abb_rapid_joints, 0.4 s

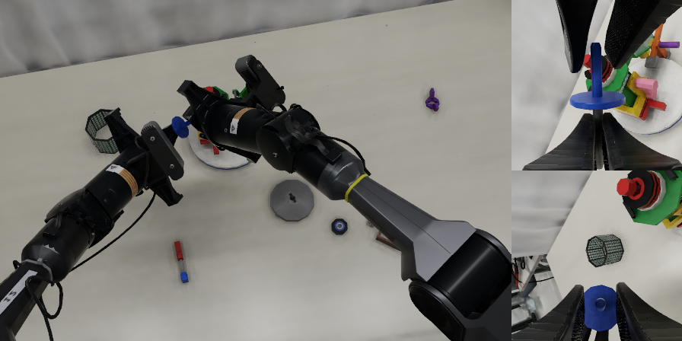R joints 32 111 -94 12 28 66, 438 39 230, 56 52 -65, -37 -54 -75, 21. L joints -21 98 -55 50 -15 0, 431 90 201, 75 -48 -46, -66 -45 -60, 6. Camera -6 9 986, 42 -5 -91, -13 -99 0
T_ROB_R: MoveAbsJ [31.8,111.5,-93.5,12.3,28.5,66.2], vmax, fine, tool0;
T_ROB_R: g_MoveTo 21.4;
T_ROB_L: MoveAbsJ [-20.6,97.7,-55.0,49.6,-14.6,-0.1], vmax, fine, tool0;
T_ROB_L: g_MoveTo 6.0;

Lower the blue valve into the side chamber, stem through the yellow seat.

T_ROB_R: MoveAbsJ [31.8,111.5,-93.5,12.1,28.3,66.6], vmax, fine, tool0;
T_ROB_R: g_MoveTo 0.0;
T_ROB_L: MoveAbsJ [-20.6,97.8,-55.1,49.6,-14.6,-0.1], vmax, fine, tool0;
T_ROB_L: g_MoveTo 0.0;
